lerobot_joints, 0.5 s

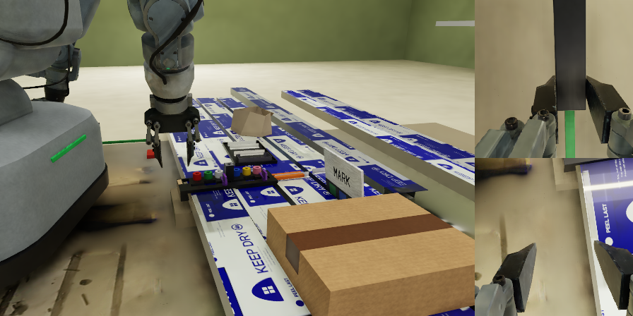R joints 27 48 -108 115 47 -23 -13, 265 -77 206, -7 36 -93, 99 17 0, 48. L joints 74 -9 73 -98 80 14 13, -235 440 83, -25 -4 -97, -19 98 1, 22. Camera 379 -722 448, 1 94 -34, 100 -1 0
{"right_j1.pos": 26.7, "right_j2.pos": 48.1, "right_j3.pos": -108.5, "right_j4.pos": 114.7, "right_j5.pos": 47.1, "right_j6.pos": -22.8, "right_j7.pos": -12.9, "right_grip.pos": 47, "left_j1.pos": 74.1, "left_j2.pos": -8.8, "left_j3.pos": 73.0, "left_j4.pos": -98.2, "left_j5.pos": 80.4, "left_j6.pos": 13.9, "left_j7.pos": 13.2, "left_grip.pos": 22}

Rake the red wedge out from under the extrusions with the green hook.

{"right_j1.pos": 26.7, "right_j2.pos": 48.1, "right_j3.pos": -108.5, "right_j4.pos": 114.7, "right_j5.pos": 47.1, "right_j6.pos": -22.8, "right_j7.pos": -12.9, "right_grip.pos": 47, "left_j1.pos": 74.1, "left_j2.pos": -8.3, "left_j3.pos": 73.1, "left_j4.pos": -99.1, "left_j5.pos": 80.5, "left_j6.pos": 13.9, "left_j7.pos": 13.3, "left_grip.pos": 0}
